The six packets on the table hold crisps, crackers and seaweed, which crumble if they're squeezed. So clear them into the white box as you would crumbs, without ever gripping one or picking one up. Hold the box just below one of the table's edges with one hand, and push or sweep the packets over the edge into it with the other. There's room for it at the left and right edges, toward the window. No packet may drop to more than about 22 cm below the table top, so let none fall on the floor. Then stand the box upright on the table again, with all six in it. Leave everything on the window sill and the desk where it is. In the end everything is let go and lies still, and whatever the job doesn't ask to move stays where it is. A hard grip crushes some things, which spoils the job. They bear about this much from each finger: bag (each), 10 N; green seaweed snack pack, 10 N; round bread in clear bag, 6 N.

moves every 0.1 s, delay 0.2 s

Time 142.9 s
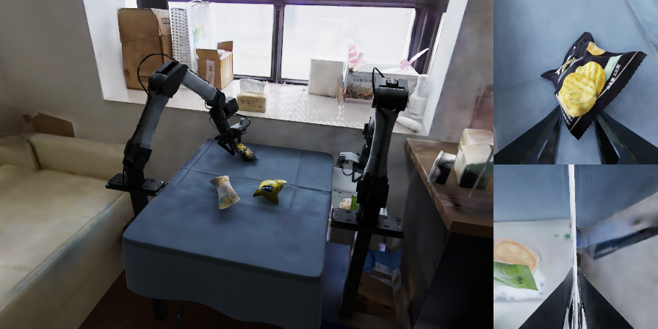C529 R609683539478596517526488596004 L492663564546583468445499417045

L553496465494499495500
L553496465494497495500
L553497465494495495500
L551497464493494495500
L551498464493492496500
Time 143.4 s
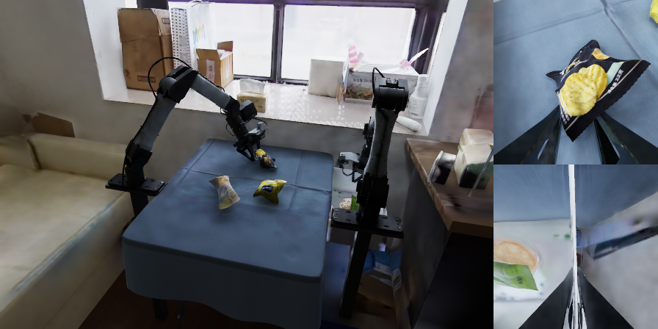C529 R609683539478596517526488596004 L513664551553577464443501418045

L551498464493491496500
L552498466494488496500
L552499468494487497500
L552500471495484498500
L553501474496482498500
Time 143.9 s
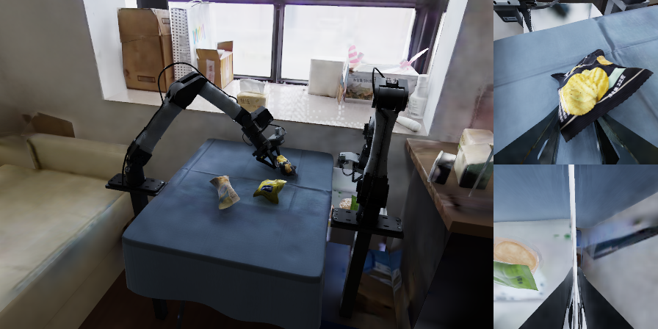C529 R609683539478596517526488596004 L533664537563568463449501414045

L554501477496481497500
L556501480497480497500
L557501483497479497500
L558500485498478496500
L559498489499483496500
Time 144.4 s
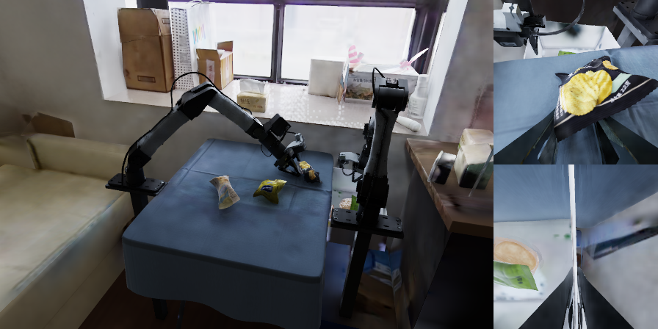C529 R609683539478596517526488596004 L555665525572562471464499407045

L558498491500487496500
L549491495500491493500
L539487497499493490500
L515480495500494495500
L496474493501494500500
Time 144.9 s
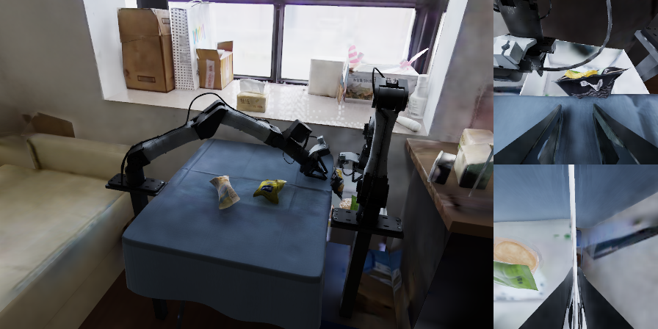C529 R609683539478596517526488596004 L577664520580556479476498403045

L475456486502494506500
L460433481503494509500
L448420476504492510500
L443412474505491509500
L434427471505488513500
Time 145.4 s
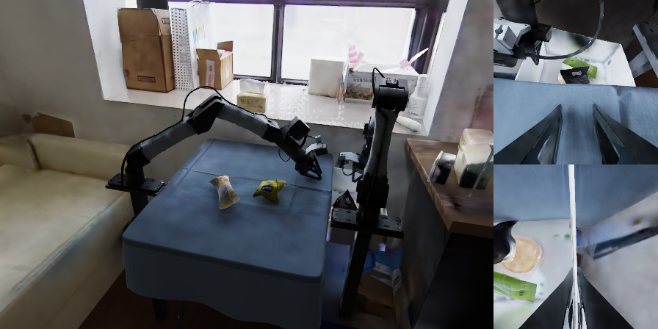C529 R609683539479596518526488596004 L567660516572567481481493402045

L429447469505485517500
L425467469505483520500
L424477470505482521500
L424478471505481521500
L424475472506480520500
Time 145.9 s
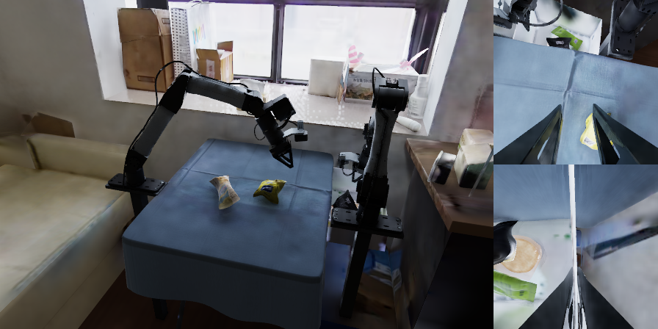C529 R609683539479596518526488596004 L535642501548587489493491401045

L431476473506481517500
L437479475505482515500
L460494482505485509500
L479506488505488504500
L496516496505491500500
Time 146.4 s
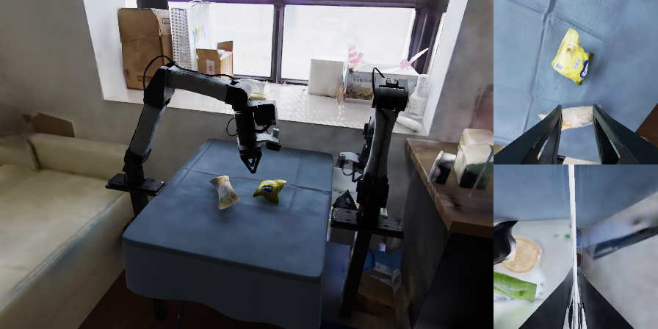C529 R609683539479596518526488596004 L503638487514599498513496401045

L506520499505494498500
L507514502505497498500
L502511503505498500500
L500506503505499500500
L501503503505499499500
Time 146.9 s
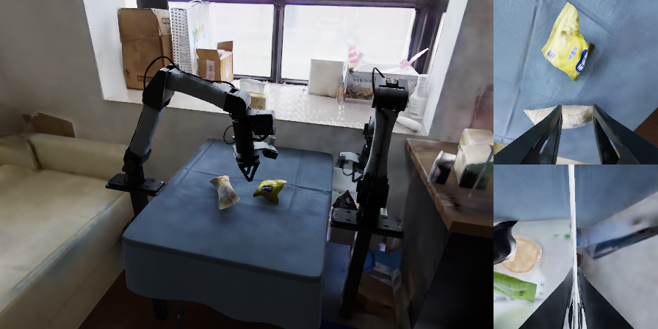C529 R609683539479596518526488596004 L501644484511599498521496402045

L501503503505500499500
L501503503505500499500
L500503502505500499500
L500502502504500500500
hold
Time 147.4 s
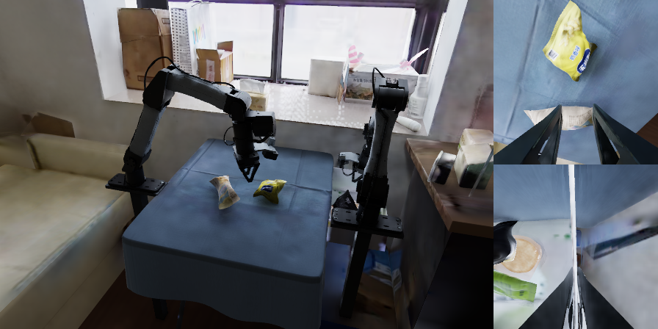C529 R609683539479596518526488596004 L501644484511599501522498402045

hold
hold
L500498499
L500498499
L500498499
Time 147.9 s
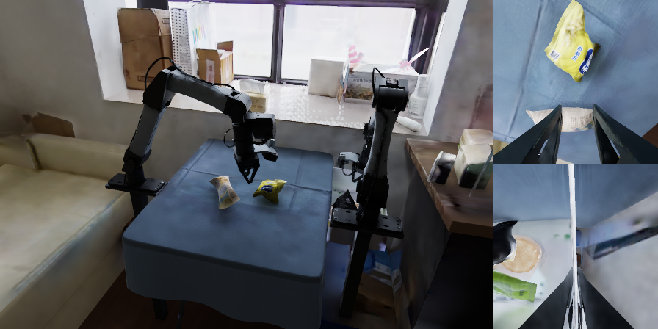C529 R609683539479596518526488596004 L501645485511599504522501402045

L501498499
L501498499
L501498499
L502498499
L502498499
L501498499
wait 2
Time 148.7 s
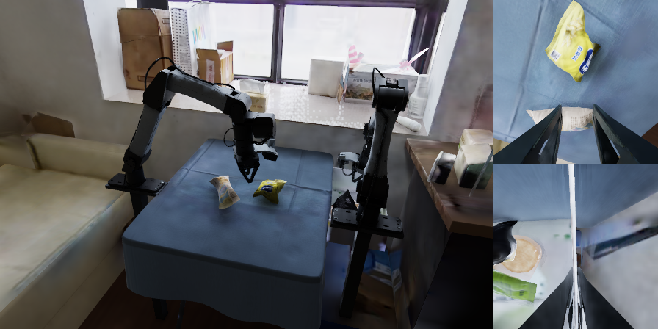C529 R609683539479596518526488596004 L501645485511599504522501402045

hold
L502501495499493500500
L504502492499485500500
L507507487499475499500
L508511486500468500500
L506529492501473500500
L505545498501480499500
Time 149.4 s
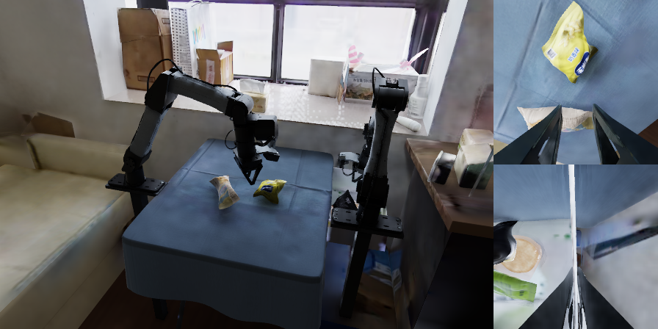C529 R609683539479596518526488596004 L503646481511599504535500406045

L500548504502488500500
L492546507503493504500
L503529513505496500500
L515516518506498495500
L529508528509498491500
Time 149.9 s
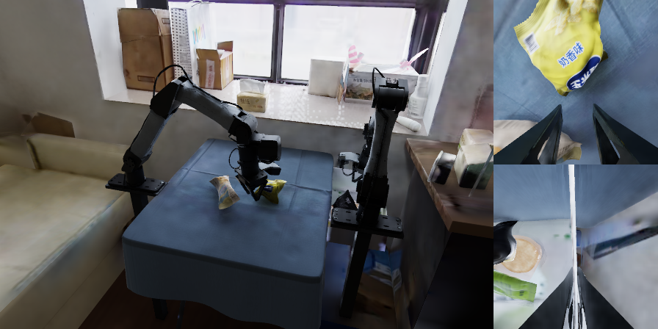C529 R609683539479596518526488596004 L506660479511599506552499415045

L537507535511498489500
L546506543513498487500
L549502546514499485500
L549501546515501485500
L547501546515502486500
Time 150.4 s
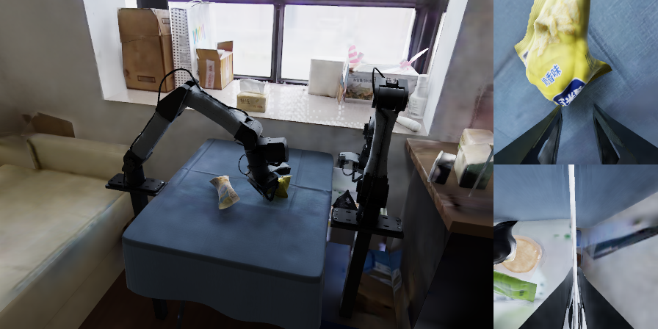C529 R609683539479596518526488596004 L519663485526596514554497416045

L546502546515504487500
L545503546515506487500
L546502545515508487500
L545502543514509488500
L545502541514511488500
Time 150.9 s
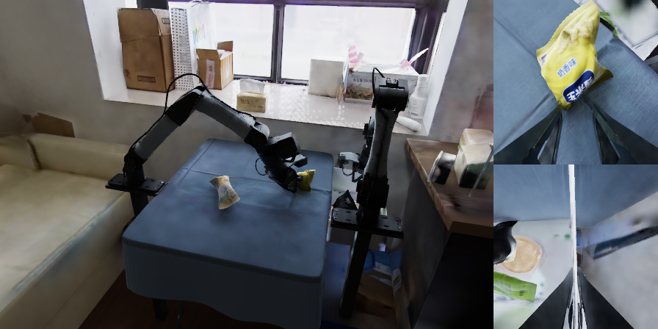C529 R609683539479596518526488596004 L541664499549584524550495413045

L546503539513512487500
L547503536512512488500
L547505532511513489500
L549504527509510490500
L549502524507508492500
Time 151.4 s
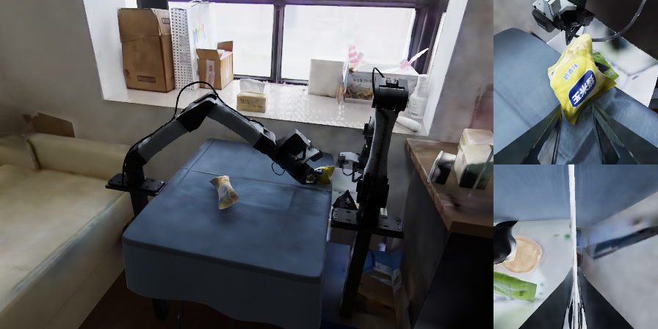C529 R609683539479596518526488596004 L562663512570566527539497408045

L542496519506505492500
L533491516506503491500
L510484509504502496500
L491479504502502500500
L468463497500502504500
